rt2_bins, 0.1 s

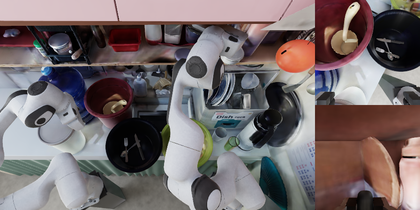R 489 -262 791, 88 -48 -7, -48 -87 -9, 16. L 288 377 406, 10 -18 -98, -86 -50 0, 78. Camera -135 -12 1233, 51 0 -86, 0 -100 0

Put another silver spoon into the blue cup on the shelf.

0 129 128 126 130 130 128 219 128 128 128 128 128 128 0
